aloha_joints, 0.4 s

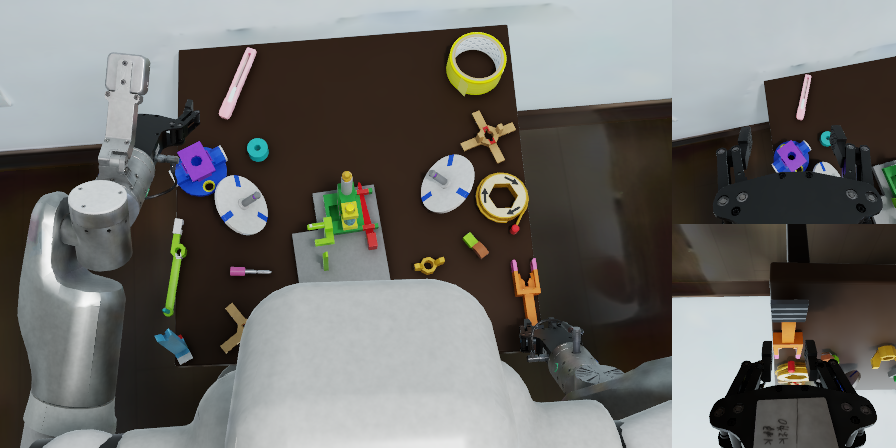R joints 51 68 -133 -115 -94 23 43, 205 -288 56, 49 2 -87, -4 100 0, 29. L joints 7 21 3 -125 -28 61 10, 463 238 305, 80 -8 -59, -12 -99 -2, 70. Camera 10 23 1291, 28 -1 -96, -3 -100 0
[0.117, 0.361, 0.045, -2.180, -0.493, 1.066, 0.175, 1.00, 0.890, 1.185, -2.329, -1.998, -1.639, 0.404, 0.755, 0.41]

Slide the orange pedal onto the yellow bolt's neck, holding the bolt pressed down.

[0.117, 0.361, 0.045, -2.180, -0.493, 1.066, 0.175, 1.00, 0.865, 1.120, -2.308, -1.918, -1.601, 0.426, 0.730, 0.42]
